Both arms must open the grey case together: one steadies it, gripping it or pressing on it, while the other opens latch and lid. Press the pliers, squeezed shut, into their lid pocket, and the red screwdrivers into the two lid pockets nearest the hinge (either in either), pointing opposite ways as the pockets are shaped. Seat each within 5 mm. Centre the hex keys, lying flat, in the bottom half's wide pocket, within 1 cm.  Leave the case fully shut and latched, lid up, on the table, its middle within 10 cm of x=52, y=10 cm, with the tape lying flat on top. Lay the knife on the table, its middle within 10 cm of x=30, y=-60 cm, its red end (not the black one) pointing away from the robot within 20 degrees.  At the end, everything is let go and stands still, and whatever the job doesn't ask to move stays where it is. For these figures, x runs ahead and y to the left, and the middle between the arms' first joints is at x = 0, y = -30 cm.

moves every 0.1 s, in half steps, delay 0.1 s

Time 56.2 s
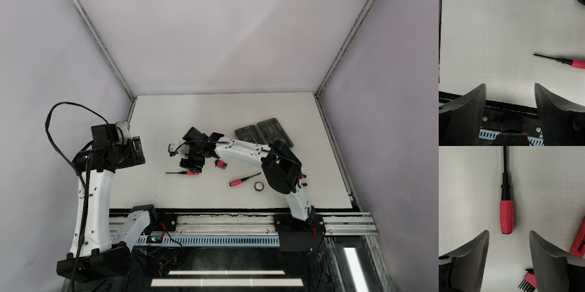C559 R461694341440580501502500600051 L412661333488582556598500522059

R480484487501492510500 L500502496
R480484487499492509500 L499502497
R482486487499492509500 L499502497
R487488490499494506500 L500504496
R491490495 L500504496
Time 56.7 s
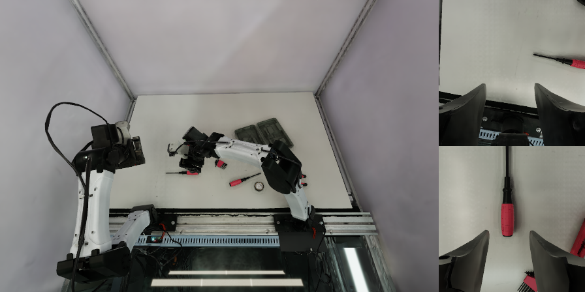C559 R459693340438578499500501600051 L412661333488582556598500522059

R495492497 L501504498
R497494498 L501504498
R497494498 L501504498
R497494501 L499504497
R497494501 L499504497
R499494502
R499494502
R499494502
R499494502
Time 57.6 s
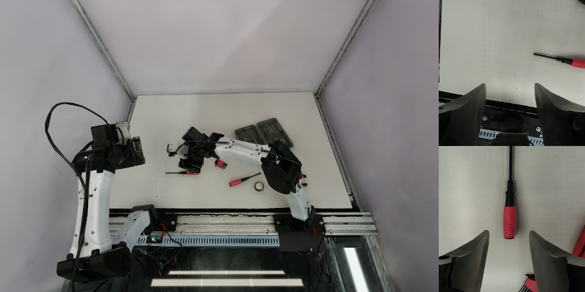C559 R459693340437578498499501600051 L412661333488582556598500522059

R499494502
R499494502
R499494502
R499494502
R499496502
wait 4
R497512501502504501500
R494524501503506502500
R494544501503508502500
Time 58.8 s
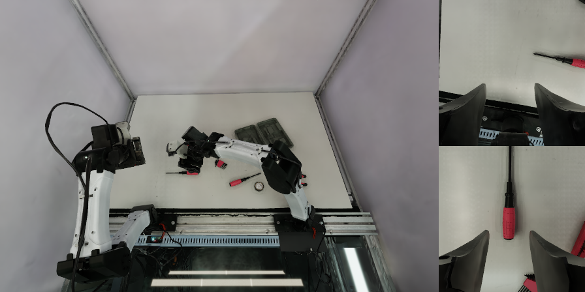C559 R458692340436577499499501600051 L412661333488582555598500522059

R498564499502510501500
R506578499499510497500
R506582501498508496500
R506576501498506496500
R509578501496506495500
